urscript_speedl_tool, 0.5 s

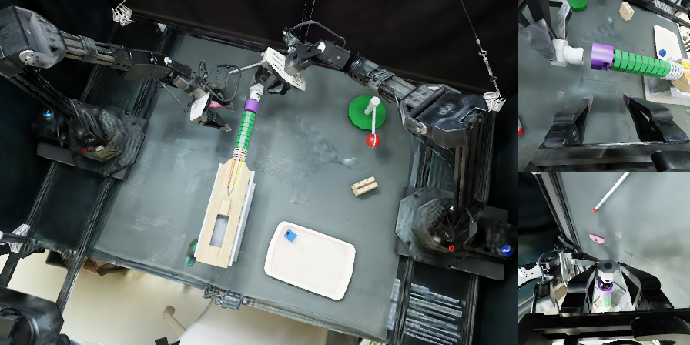R -4 830 460, -72 69 -3, 69 70 -18, 35. L -83 861 380, 68 68 -29, -14 -27 -95, 60. Camera 936, 0 97 25, 100 0 0

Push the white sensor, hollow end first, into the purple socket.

speedl(in_tool([-0.012, -0.004, -0.002, 0.00, 0.00, 0.01]), a=5) # right
rq_move(255) # right
speedl(in_tool([0.000, 0.000, 0.000, 0.00, 0.00, 0.00]), a=5) # left
rq_move(7) # left
